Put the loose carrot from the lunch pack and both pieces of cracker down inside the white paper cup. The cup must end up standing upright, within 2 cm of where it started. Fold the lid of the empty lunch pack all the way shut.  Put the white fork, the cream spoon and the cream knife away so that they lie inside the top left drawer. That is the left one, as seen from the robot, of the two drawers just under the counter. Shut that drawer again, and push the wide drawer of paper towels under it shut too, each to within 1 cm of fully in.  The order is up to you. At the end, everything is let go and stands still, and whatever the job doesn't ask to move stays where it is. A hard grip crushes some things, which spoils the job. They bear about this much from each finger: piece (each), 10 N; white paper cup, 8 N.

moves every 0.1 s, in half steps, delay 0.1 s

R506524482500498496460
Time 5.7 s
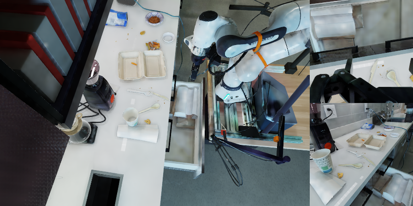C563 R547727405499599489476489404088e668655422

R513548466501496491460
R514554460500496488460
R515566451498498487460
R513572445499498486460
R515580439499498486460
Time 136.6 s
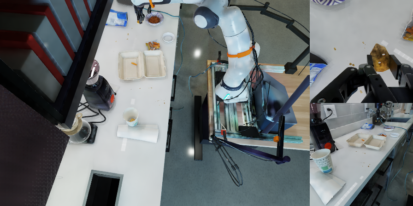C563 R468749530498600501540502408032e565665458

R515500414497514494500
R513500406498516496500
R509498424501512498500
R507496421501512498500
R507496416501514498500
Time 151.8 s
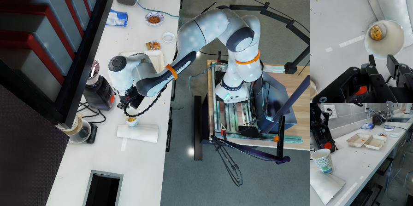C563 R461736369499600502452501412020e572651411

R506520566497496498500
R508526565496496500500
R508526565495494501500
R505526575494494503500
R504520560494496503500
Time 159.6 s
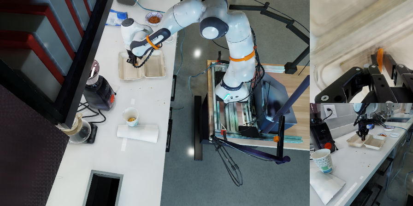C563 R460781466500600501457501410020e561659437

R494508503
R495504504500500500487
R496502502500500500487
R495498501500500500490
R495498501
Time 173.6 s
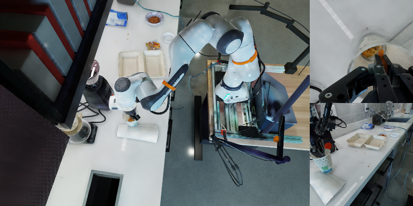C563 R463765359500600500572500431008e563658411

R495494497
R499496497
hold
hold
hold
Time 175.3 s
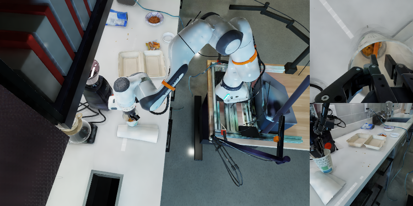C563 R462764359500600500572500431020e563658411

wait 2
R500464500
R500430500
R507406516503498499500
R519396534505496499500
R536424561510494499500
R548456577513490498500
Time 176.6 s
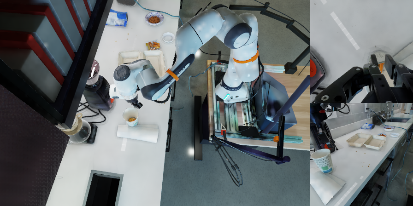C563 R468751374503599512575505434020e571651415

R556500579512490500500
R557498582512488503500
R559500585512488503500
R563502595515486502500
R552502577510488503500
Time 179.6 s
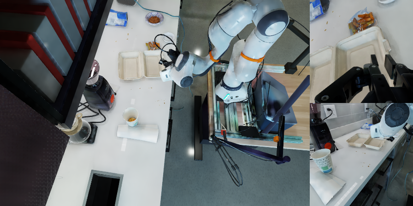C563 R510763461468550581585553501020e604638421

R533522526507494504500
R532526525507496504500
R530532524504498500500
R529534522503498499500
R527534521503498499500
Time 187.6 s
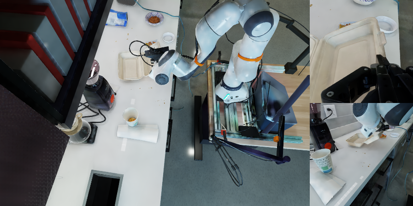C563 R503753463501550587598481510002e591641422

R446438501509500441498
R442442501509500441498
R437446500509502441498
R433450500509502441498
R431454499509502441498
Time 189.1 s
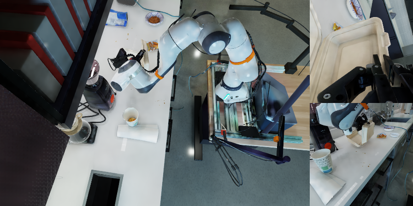C563 R477742460535529589548413510013e555665419

R454468510499498530523
R450474510495496544514
R447480511491494551529
R451478513489492554520
R452478514486494556530
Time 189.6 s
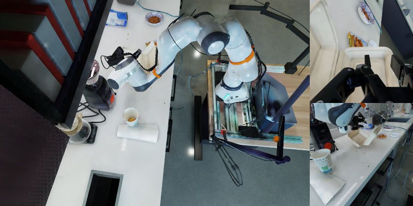C563 R467743459525540588566426515048e555664419

R457482514482494554521
R455486513480494551533
R452490514479492548524
R460510514479492543516
R470528512481492537507
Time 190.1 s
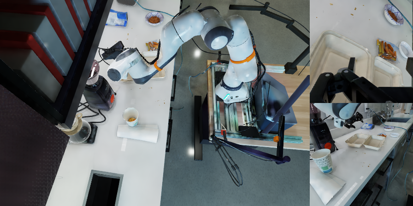C563 R454745459506557582584453526088e559661423

R480538511479494532500
R482540508477494531500
R477518507476494530500
R470496508474494529500
R470462508473496526500
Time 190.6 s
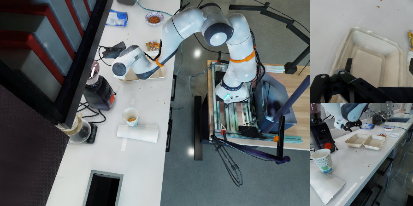C563 R447756459493568573589472535088e560660426

R470436508472498523500
R492400509469498521500
R509372508466496519500
R552356514466496510500
R594354518466494503500
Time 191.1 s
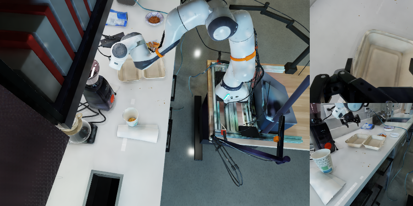C563 R442745458483582554593495538088e568654430

R590394516479494500500
R609404515480494498500
R624412514480494495500
R601434513484494495500
R576450517494494499500
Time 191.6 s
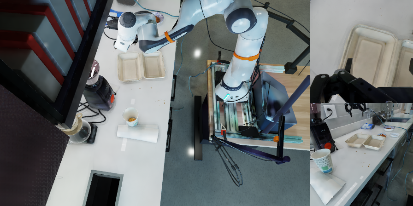C563 R456728459484591538592501538088e583644430

R550470513
R534486509504494498500
R524490510503494499500
R519488511
R516486512
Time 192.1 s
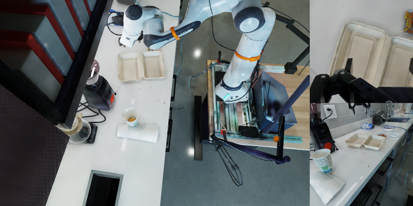C563 R461726460485592537592500539088e589642428

R511486509
R507490504
R502496501
hold
R496504500
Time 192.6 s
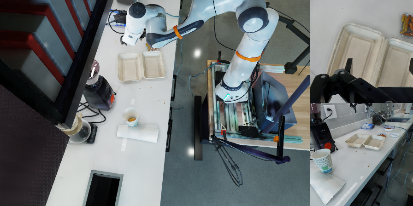C563 R463724461483591538591500541088e592641427

R495504501
R495502501
R495502501
R495502501
R495502501
R495502501
R496502500
R496502500
R496500500
R496500500
R496498500
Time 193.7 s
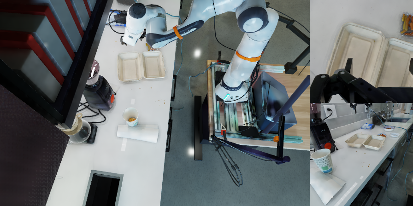C563 R463724461483591538591500541088e592641428

R496498500
R496498500
R496498500
hold
hold
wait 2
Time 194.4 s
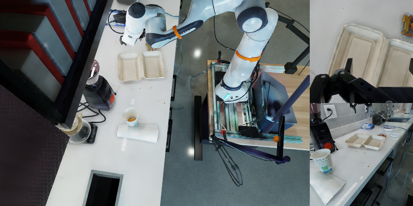C563 R462724461483591537591501541088e591641428

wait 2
R526520499505506507460
R547540499509514517460
R550542501510514518460
R571548502515514522460
R584548503517516526460
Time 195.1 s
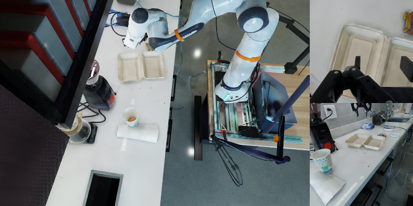C563 R465730461480589540593505535056e594640427

R596552503518518529460
R604556501520520533469
R607558500522520534479
R597550501519518532488
R597552501519518532500
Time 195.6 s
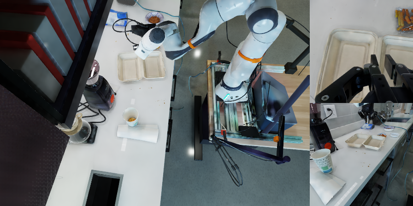C563 R477742462471579553595518525016e601638424

R596552503520518533500
R587546502520516530500
R588548500518516529500
R590548501519518532500
R585544506520518530500
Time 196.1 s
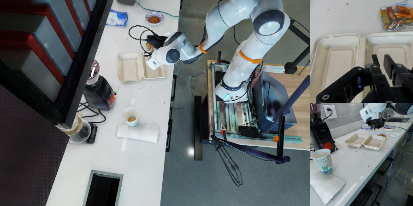C563 R489753461465568564593532517016e605638421

R588544508522518529500
R587542509522518529500
R580540510522516529500
R560530508517512522500
R550526506517510519500
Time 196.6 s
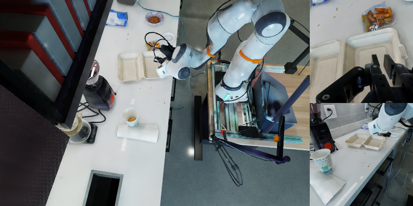C563 R503762462464555575589545510016e604638420

R539522504515508518500
R537522503513506517500
R534522501513504514500
R530518501511502513500
R525514501509502512500
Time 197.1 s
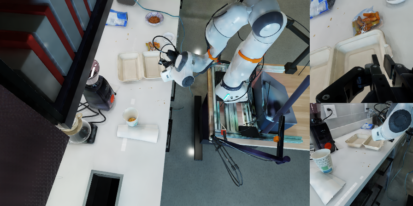C563 R508766463465548580586550507016e600639420

R523512500509500512500
R523510500510500511500
R523510500510500511500
R519508499508500510500
R514504499507498508500
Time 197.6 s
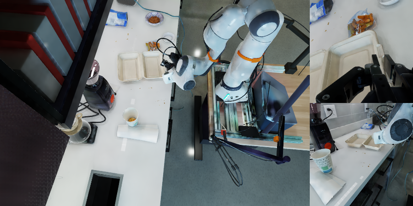C563 R511769463466545583584553506016e597639421

R510500499508496507500
R507496500508496507500
R507494500506494506500
R507494500506494506500
R507496500504496505500
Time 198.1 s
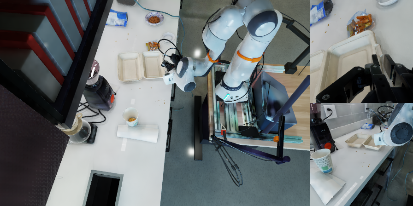C563 R512769462465543583583555507016e596640421

R506496501
R503494502
R501494503
R501494503
R501494503
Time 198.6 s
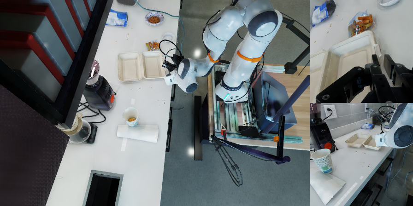C563 R513769462463541583582556509016e596640421

R501496503
R501496503
hold
hold
hold
hold
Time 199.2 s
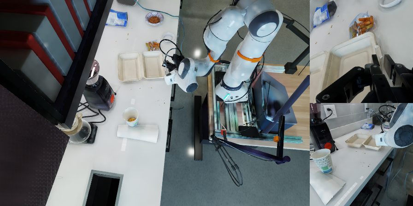C563 R513768463463541583582556509016e597639421

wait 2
R495518501499498497500
R486532504
R486534504
R484542504
R477542503
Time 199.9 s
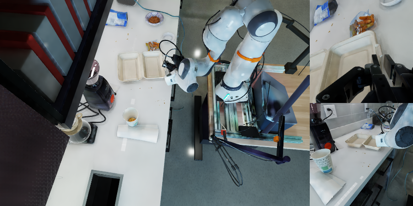C563 R512770463462541583583555511016e595640422

R474540501
R471540502
R473538503
R473536503
R477532503
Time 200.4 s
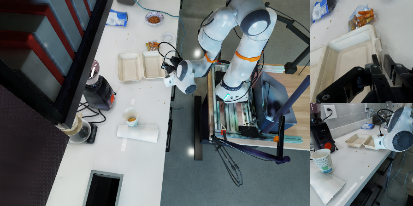C563 R510774462462541583583555511016e589642424

R477532503
R478532501
R480528502
R483524502
R485520503
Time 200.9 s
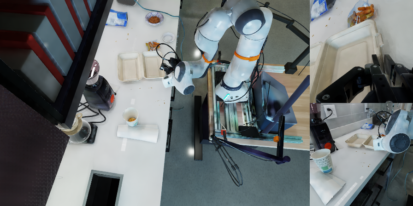C563 R509777462462542583583555510016e585643426

R487516502
R487514502
R490514501500500500483
R492512498500500500483
R497506498500500500487
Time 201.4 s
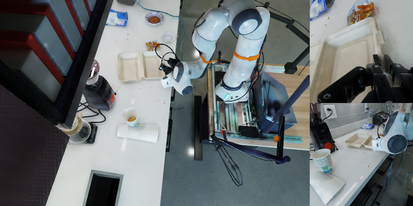C563 R507779463463542583583555510004e583644427

R498502496
R500502496
R502502497
R504502498
R504500498
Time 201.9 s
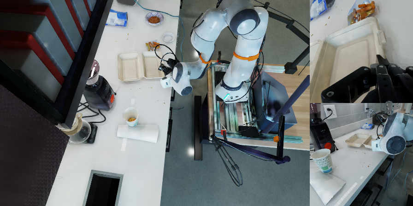C563 R506779463462541583583555510002e582644427

R504500498
R504500498
R504500498
R504500498
R504500498
R504500498
R505500499
R504500500
R504500500
R504500500
R504500500
R504500500
R504500500
R505488499501500491498
R507476500502500480498
R506460501503500467498
R502444504506498462498
R494428506509496457498
R487420506510496455498
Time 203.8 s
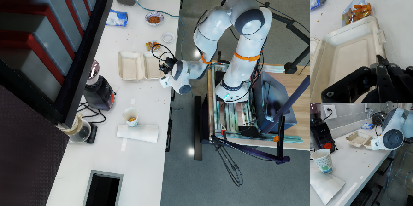C563 R509775462472547583591540509002e587642425

R484420507508496454498
R480420507508496454498
R478424506509496452498
R475426506509496452498
R474428508510498450498
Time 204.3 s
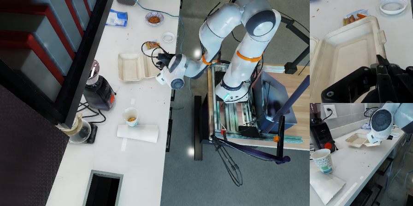C563 R508764462484552584599512511002e595640422

R474428508511498449498
R472432509512500447498
R469434510512500447498
R465440508512500447498
R461446507511502446498
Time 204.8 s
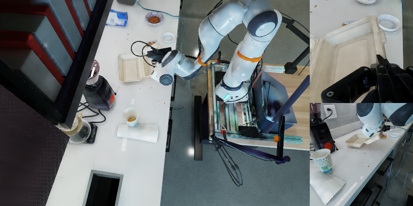C563 R504752462497550586598483513002e594640421

R458452505511504446498
R453456505510504443498
R450460503510504443498
R448464502507504444498
R446468501507506444498
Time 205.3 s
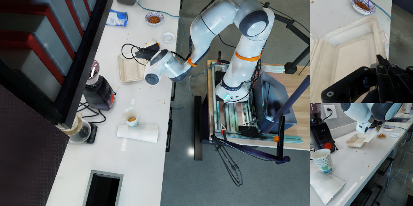C563 R498744462509545589589457513002e586643423

R444470500509506445498
R443472502509508445498
R442474501509508445498
R438476503509506445498
R433478507509506445498
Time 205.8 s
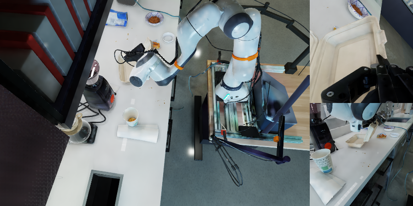C563 R489739461523537590570429511002e571651425

R433480507511506446498
R438484508512506451498
R447488508512506460498
R456492509510506467498
R463492508508506470498
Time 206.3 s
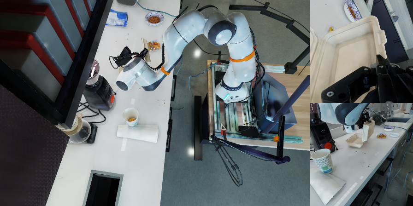C563 R480737460530527591550414509002e559661424

R467490509508506475498
R473488510508506479498
R476488509507504481498
R476488509508504479498
R476488509509504477498
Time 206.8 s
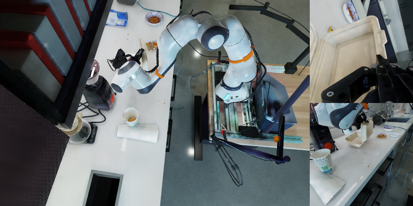C563 R476737460533523592541409508002e553666423

R479488508509506480498
R485490510508506486498
R489490510508506491498
R493488512507506492498
R495486513507506492498
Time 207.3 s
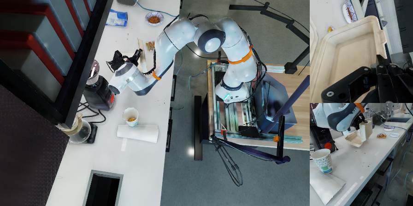C563 R474738459534521592537407508002e551670422

R496486511507504492498
R497490510507504492498
R499494506505504496498
hold
hold
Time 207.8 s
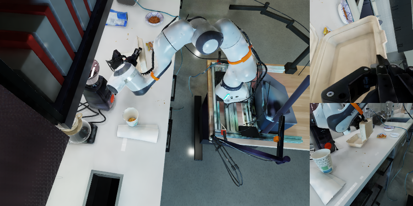C563 R474736461536517592533406504002e549671422

hold
hold
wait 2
R487500499503498488498
R471502497502498476498
R474504497503500479498
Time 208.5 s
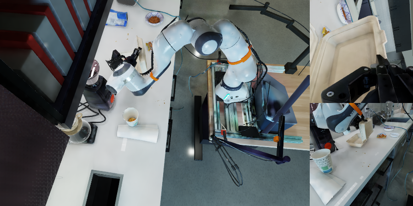C563 R472735461537515592529404504002e548673422

R481508496501502487498
R484514495497502505514
R483514497492502521508
R479514497488500537518
R476520498483498548509
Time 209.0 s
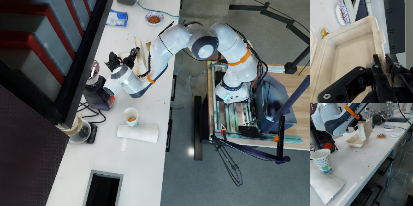C563 R468736460536514592530405503013e546676421

R477524496479496555523
R482522499477496559514
R485520498476494558529
R489520498476494558520
R489520498474494557530
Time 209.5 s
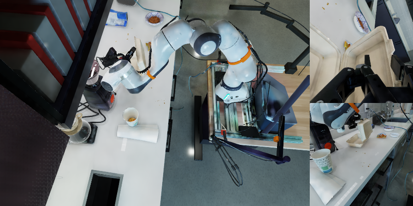C563 R461739460526533591559420512048e549672423

R490522497472494556521
R489522496470494555533
R487524495468494555524
R491540495466494554516
R497556494465494552507
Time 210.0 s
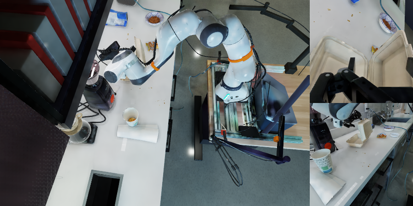C563 R452742460508552585580446526088e555664428

R502566492465494544500
R504570489465494540500
R496552484464496534500
R488532481463498532500
R483498481461500528500
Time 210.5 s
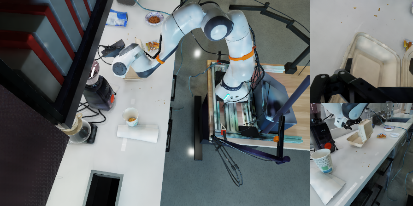C563 R446752461490566575588470537088e561659433

R481472482459502527500
R499432481455502525500
R516402484455500522500
R560384489455500513500
R599382493456500504500
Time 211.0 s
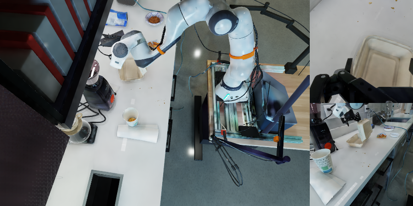C563 R442741460482580557591491541088e569653435

R632390496459500499500
R650400497460500497500
R620436496474500501500
R584468496486500504500
R550500490495500504500
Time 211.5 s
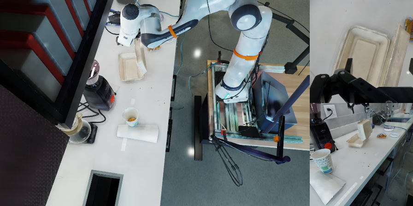C563 R460722462485591539591497542088e587643431

R529516487495500504500
R516518488494500503500
R512512491494502506500
R512506495495502504500
R512500495
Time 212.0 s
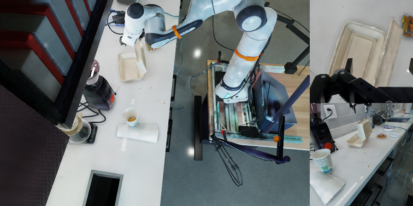C563 R463724460484591537591499542088e591641429

R509498496
R504496498
hold
hold
R496502500
